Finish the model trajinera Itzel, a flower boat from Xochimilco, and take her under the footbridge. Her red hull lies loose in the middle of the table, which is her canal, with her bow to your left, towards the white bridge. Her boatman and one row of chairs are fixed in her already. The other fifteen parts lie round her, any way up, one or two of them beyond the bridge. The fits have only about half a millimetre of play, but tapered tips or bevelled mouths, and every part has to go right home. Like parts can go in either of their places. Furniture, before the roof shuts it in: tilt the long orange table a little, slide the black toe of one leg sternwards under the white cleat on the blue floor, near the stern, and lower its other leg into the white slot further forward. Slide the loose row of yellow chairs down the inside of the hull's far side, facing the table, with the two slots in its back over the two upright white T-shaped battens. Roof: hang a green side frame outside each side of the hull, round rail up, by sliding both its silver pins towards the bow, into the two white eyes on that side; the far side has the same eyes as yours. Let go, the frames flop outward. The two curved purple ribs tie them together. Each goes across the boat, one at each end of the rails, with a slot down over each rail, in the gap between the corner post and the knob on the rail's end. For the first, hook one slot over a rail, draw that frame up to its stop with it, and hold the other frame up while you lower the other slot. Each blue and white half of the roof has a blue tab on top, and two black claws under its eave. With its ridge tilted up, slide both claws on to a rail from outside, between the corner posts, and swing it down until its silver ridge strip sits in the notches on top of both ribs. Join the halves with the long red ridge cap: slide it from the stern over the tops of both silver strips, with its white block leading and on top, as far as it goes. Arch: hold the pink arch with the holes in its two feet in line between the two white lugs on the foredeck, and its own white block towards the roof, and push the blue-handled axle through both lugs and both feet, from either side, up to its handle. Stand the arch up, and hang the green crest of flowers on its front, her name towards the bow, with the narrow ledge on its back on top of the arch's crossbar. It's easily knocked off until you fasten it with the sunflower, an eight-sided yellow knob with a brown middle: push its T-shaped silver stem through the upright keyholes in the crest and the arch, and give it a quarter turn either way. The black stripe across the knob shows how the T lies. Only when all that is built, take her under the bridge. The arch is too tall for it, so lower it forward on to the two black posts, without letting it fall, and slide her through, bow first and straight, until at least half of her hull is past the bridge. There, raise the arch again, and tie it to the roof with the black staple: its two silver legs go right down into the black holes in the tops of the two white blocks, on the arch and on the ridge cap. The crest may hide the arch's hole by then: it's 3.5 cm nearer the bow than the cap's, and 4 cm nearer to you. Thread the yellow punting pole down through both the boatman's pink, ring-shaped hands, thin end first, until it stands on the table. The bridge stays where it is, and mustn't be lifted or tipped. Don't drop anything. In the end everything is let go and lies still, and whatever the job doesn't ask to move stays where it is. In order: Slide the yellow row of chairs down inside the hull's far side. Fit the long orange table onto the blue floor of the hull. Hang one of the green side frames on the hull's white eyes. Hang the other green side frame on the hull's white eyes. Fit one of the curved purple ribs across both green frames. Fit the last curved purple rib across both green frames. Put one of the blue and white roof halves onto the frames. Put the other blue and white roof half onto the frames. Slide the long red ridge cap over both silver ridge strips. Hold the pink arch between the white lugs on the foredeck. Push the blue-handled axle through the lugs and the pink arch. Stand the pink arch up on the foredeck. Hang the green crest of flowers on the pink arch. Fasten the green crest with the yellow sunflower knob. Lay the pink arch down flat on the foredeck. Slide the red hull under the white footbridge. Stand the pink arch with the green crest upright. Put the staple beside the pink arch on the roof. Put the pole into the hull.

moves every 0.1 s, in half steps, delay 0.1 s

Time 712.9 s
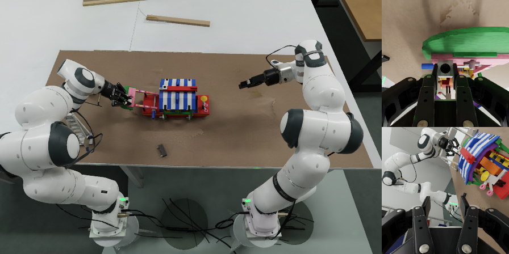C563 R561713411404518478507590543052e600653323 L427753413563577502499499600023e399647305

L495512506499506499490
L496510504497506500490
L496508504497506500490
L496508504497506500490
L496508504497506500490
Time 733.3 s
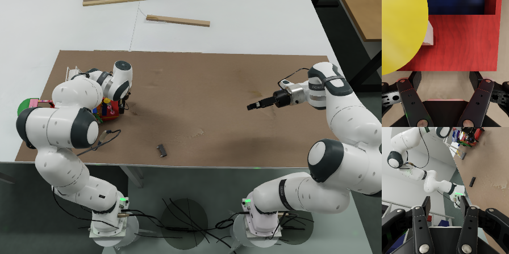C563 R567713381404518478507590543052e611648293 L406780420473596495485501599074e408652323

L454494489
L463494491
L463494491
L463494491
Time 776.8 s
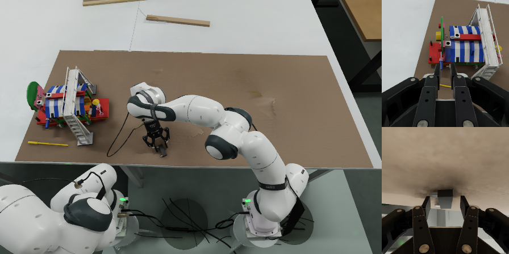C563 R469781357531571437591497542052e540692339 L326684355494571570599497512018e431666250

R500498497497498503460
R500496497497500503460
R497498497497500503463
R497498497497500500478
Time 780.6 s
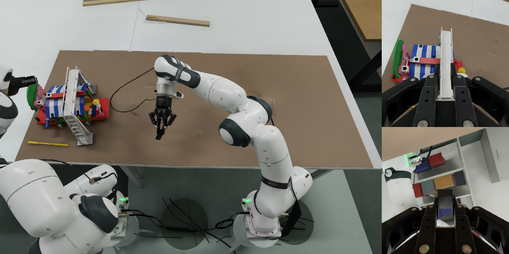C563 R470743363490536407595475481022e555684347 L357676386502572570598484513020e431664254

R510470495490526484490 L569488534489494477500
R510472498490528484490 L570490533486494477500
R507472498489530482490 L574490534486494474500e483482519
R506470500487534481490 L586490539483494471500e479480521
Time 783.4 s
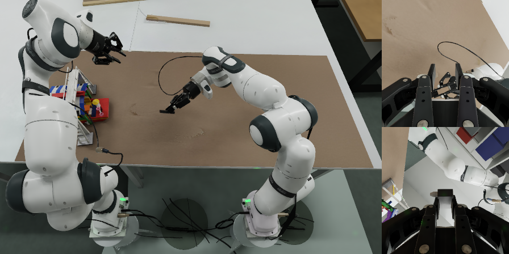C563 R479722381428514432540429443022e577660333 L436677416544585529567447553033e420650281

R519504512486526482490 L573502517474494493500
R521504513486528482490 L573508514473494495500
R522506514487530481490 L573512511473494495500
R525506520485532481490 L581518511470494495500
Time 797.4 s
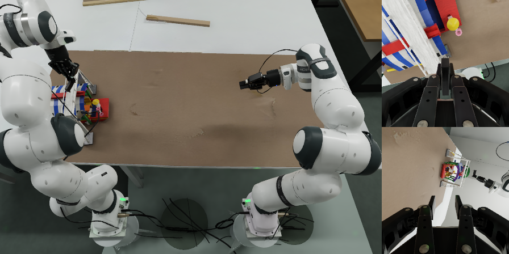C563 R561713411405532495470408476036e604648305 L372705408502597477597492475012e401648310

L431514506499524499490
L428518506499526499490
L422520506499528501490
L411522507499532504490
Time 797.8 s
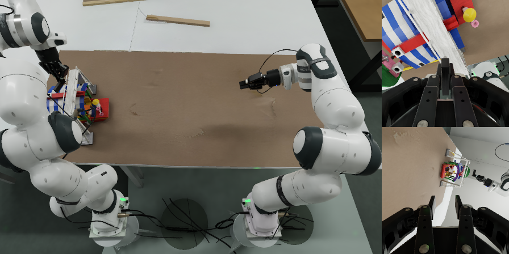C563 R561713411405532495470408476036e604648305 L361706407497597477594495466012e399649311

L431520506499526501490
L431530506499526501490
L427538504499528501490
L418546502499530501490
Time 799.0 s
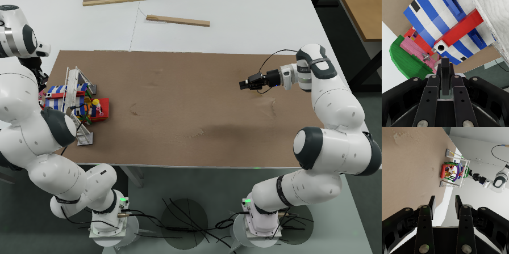C563 R561713411405532495470408476036e604648305 L335716408486597480583501445012e394650314

L487536494497510497490
L487536494497510497490
L488534495497508497490
L488536495497508497490
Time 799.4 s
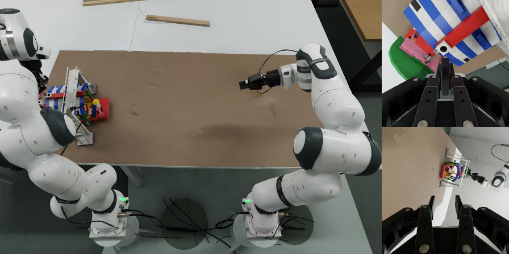C563 R561713411405532495470408476036e604648305 L333719408485597480583501444012e394650314

L491536495497508497490
L491530495497508497490
L494526495497508497490
L496520496499508499490
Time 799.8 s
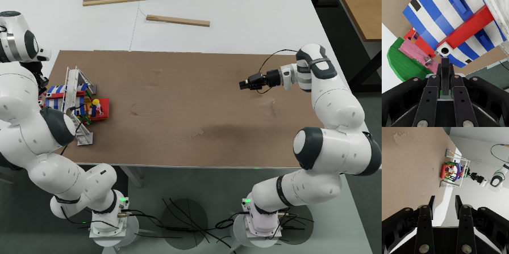C563 R561713411405532495470408476036e604648305 L332721408485597480583501444012e393650314

L496518496499508499490
L497518495499508499490
L498518493497508497490
L498514493497506497490
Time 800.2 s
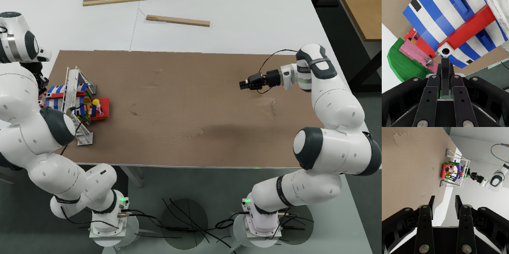C563 R561713411405532495470408476036e604648305 L332722408485597480582501443012e393650314

L498510496
hold
hold
L503498503
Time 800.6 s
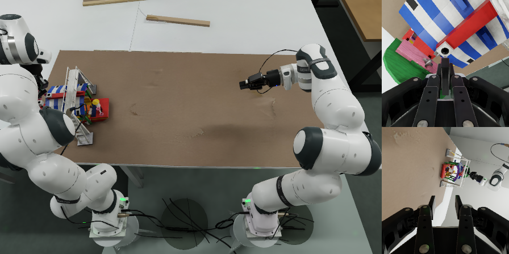C563 R561713411405532495470408476036e604648305 L331724407485597479581499441012e393650314

L503498503
hold
hold
hold
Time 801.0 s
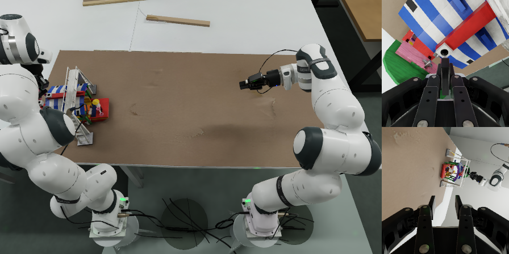C563 R561713411405532495470408476036e604648305 L332724407485597479580499440012e393650314

hold
L500502500
L499506501
L499512501501500501490
L497516500
L499518499
L499518499503498500490
L500514497
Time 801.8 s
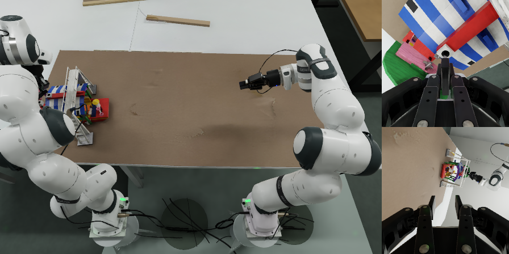C563 R561713411405532495470408477036e604648305 L332726408485597480580500440012e393650314

L500510497
L503506497
L504504498
L504504498
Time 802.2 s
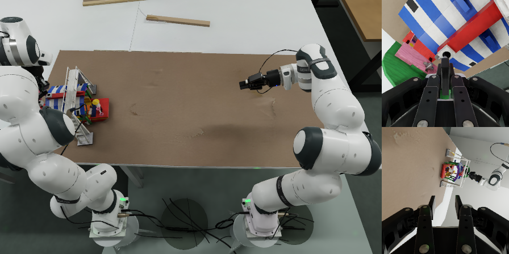C563 R561713411405532495470408477036e604648305 L331727408485597480580500440012e393650314

L504502498
L504502498
L503500497
L503498497
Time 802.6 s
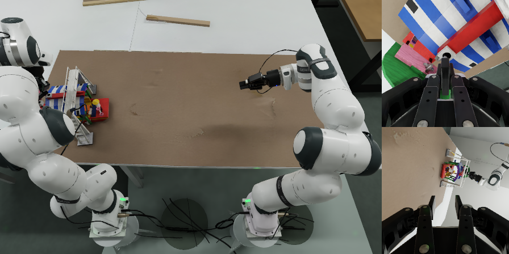C563 R561713411405532495470408477036e604648305 L331727408485597480580500440012e393650314

L503498497
L504498498
hold
hold
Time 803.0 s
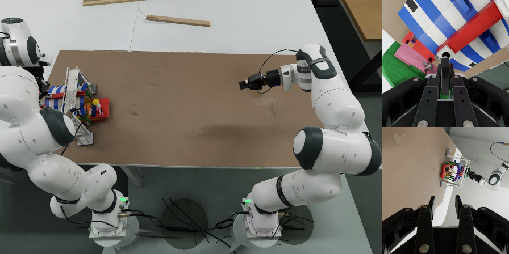C563 R561713411405532495470408477036e604648305 L331727407485597480581501441012e393650313

hold
hold
hold
hold
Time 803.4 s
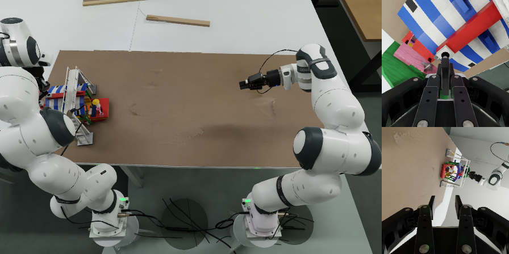C563 R561713411405532495470408477036e604648305 L331727407485597481581500441012e394649313

hold
L500502500
L500506500
L500508500
L500510500
L500512500
L500514500
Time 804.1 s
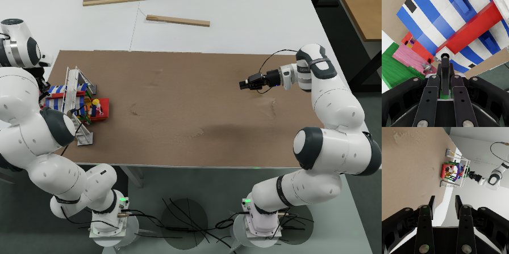C563 R561713411405532495470408477036e604648305 L331728407485597481581500441012e393649313

L500510500
L499506501
hold
hold
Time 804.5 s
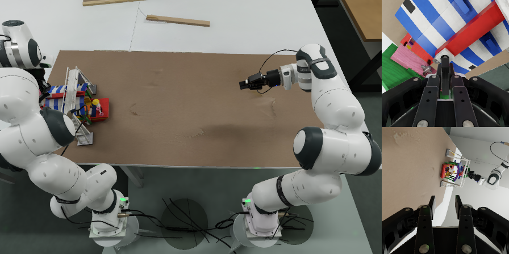C563 R561713411405532495470408477036e604648305 L331730407486597481581500441012e393649313

hold
L500504503
L499506501501498499490
L496510502
L496512502
L496510502
L497508500
L497508500
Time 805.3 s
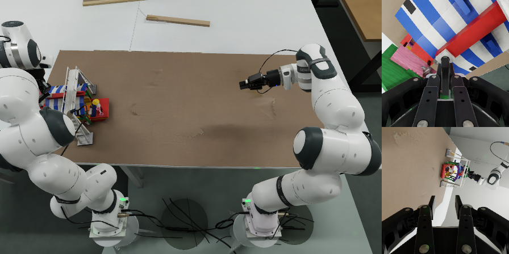C563 R561713411405532495470408477036e604648305 L331730407486597481581500442012e393649313

L497508500
L497508500
L497508500
L497508500
L497508500
L497508500
L497508500
L497506500
L497506500
L497506500
L497506500499500499524
L497506500499500499524
L497506500499500499524
L499502501500500500516
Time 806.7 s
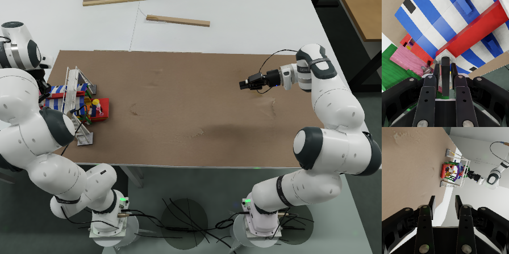C563 R561713411405532495470408477036e604648305 L331731407487597481581500442026e393650313

L502492504
L504484504
L504484504
L506484502
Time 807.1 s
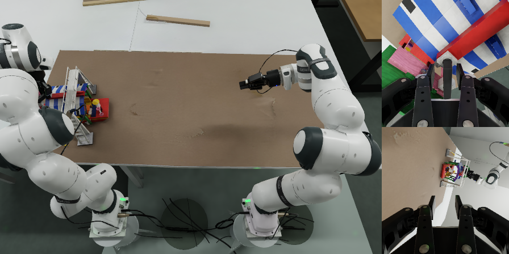C563 R561713411405532495470408477036e604648305 L330733407487597481582500442036e392650314

L504486501
L504490498
L503494497
L501498496
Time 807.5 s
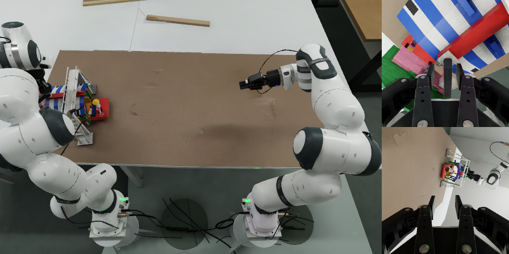C563 R561713411405532495470408477036e604648305 L331731408486597482581501442036e393650314

L504484498
L506468502
L509446505
L512434505497498500500
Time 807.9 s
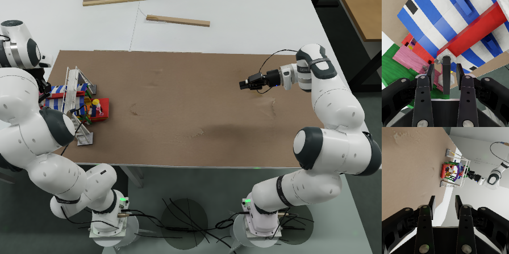C563 R561713411405532495470408477036e604648305 L331728408486597482581501442036e393650313

L521426479494484498500
L531426453491470495500
L533436433490460494500
L531446423488456492500
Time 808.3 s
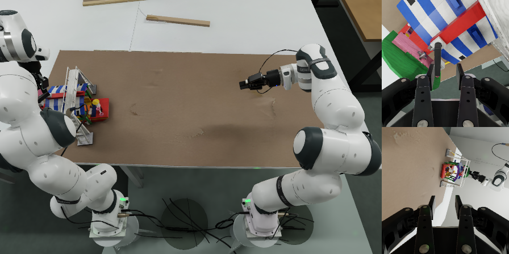C563 R561713411405532495470408477036e604648305 L335718404489597477586498449036e394649312

L521464434490464494500
L506472430491460492500
L495478424491454492500
L478480416488448492500
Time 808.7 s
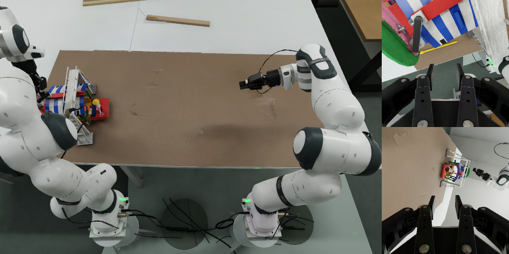C563 R561713411405532495470408477036e604648305 L339711393496595470594493467036e396648309

L464482414488448492500
L469490441493462493500
L461494447493462493500
L456496445491460492500
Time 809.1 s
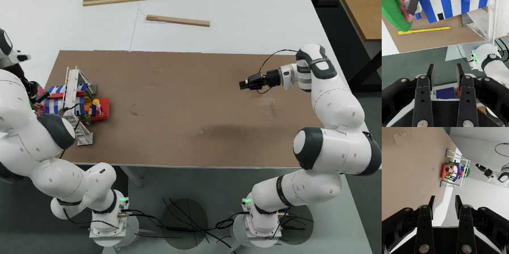C563 R561713411405532495470408477036e604648305 L334708380507593464599489490036e395648308

L459498456493466493500
L446504455491462492500
L438508456491458492500
L445510465491464492500
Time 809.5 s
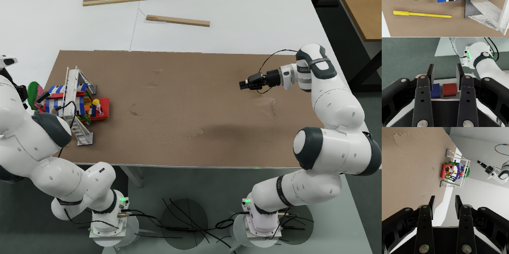C563 R561713411405532495470408477036e604648305 L329707371515591462599487509036e393649308

L438520467490460491500
L434528469490456491500
L429542472487450491500
L426552475485446490500
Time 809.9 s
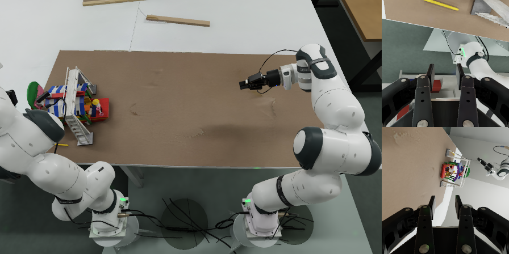C563 R561713411405532495470408477036e604648305 L320709364525589461595486529036e386650310

L430564483485444490500
L431570490485444490500
L436578500485446490500
L439584505485446490500
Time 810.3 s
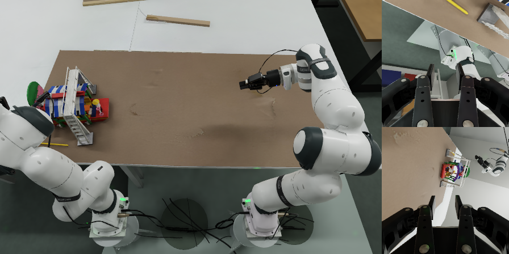C563 R561713411405532495470408477036e604648305 L311718360539585464582485555036e377654314

L454562507490460491500
L457566510490462494500
L457568513490460494500
L462558512491464495500
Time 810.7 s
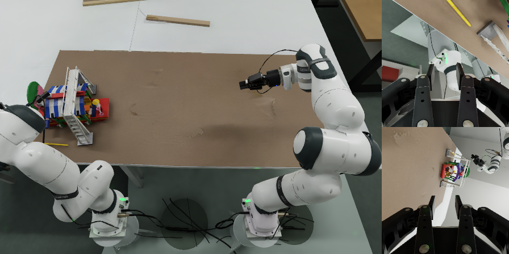C563 R561713411405532495470408477036e604648305 L306729360550581468568486572036e367659318

L459570517491462495500
L454580518491460495500
L457576518493464496500
L454586518491462498500
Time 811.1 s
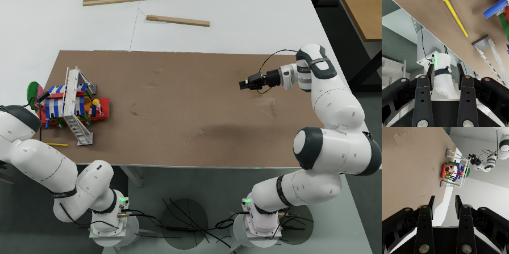C563 R561713411405532495470408477036e604648305 L302738361558577474553488584036e361664321

L453592520490460496500
L456582520491464498500e453550526
L456588520491462498500e452554524
L454592518490460499500
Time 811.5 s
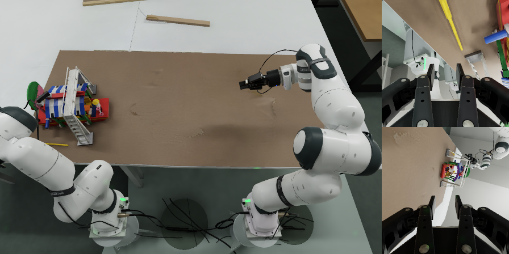C563 R561713411405532495470408477036e604648305 L299749363564574481537491592036e354669323

L459586520490464499500
L466584518490468499500
L470580516493470499500
L472572513493474499500
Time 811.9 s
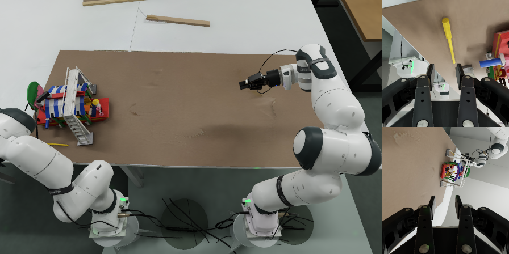C563 R561713411405532495470408477036e604648305 L296760365568572489521496598036e349675325

L475556507496480502500
L480548504496484502500
L486540504499486501500
L490538505499488501500
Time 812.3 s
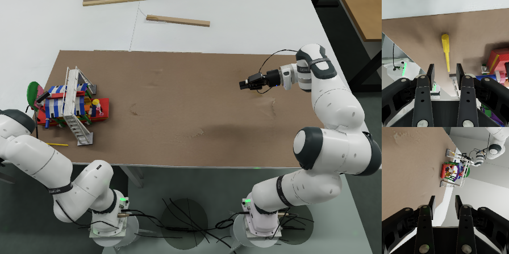C563 R561713411405532495470408477036e604648305 L295767366570571492512499599036e347678326

L493536502500490503500
L497536500500492503500
L501534499500494503500
L505532497500494503500
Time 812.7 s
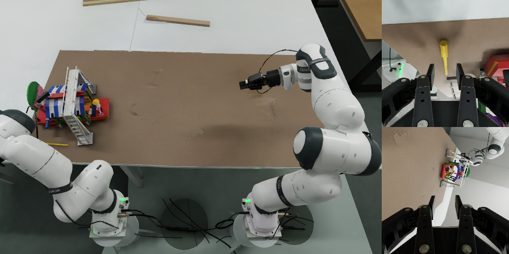C563 R561713411405532495470408477036e604648305 L295770367570571494510499600036e346679326

L507532498500494503500
L504526498
L503520500
L501514499
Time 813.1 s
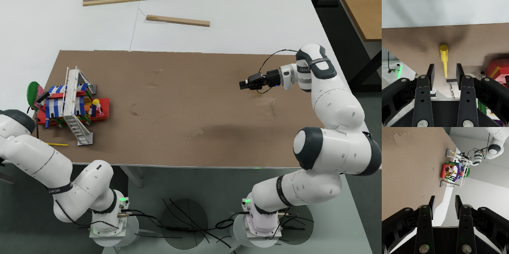C563 R561713411405532495470408477036e604648305 L296773367571571494509499600036e346679326

L499512499
L499512499
L499512499
L500508497
